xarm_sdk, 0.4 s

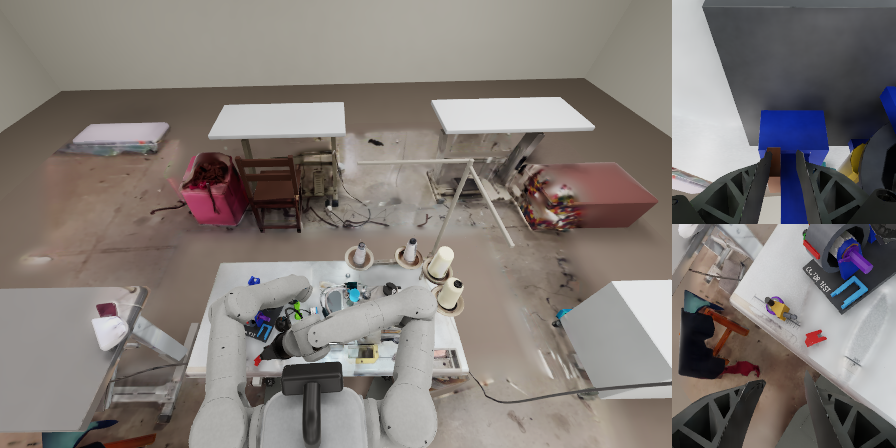R 229 160 276, 15 58 -80, 50 -74 -45, 32. L 525 249 61, 26 64 -72, -94 35 -2, 21. Camera -71 -56 1216, 66 -2 -75, -5 -100 -2
right.set_servo_cartesian([229.2, 160.3, 276.3, -150.7, -24.0, 21.4])
right.set_gripper_position(326)
left.set_servo_cartesian([525.3, 249.3, 60.5, -178.0, 43.5, -109.2])
left.set_gripper_position(219)

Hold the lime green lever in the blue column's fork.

right.set_servo_cartesian([229.3, 160.2, 276.2, -150.8, -24.0, 21.5])
right.set_gripper_position(336)
left.set_servo_cartesian([528.4, 250.7, 62.9, -177.4, 43.8, -108.6])
left.set_gripper_position(231)
